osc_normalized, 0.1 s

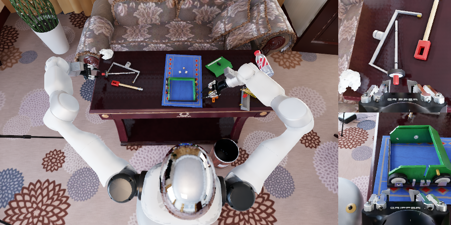R 569 -128 47, -3 67 -74, 100 4 0, 41. L 672 525 68, 50 -35 -79, -86 -14 -49, 36. Camera -84 43 1054, 46 2 -89, 6 -100 1

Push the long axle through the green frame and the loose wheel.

[0.000, 0.000, 0.000, 0.000, 0.000, 0.000, 0.23, 0.007, 0.018, -0.006, 0.000, 0.000, 0.000, 0.31]
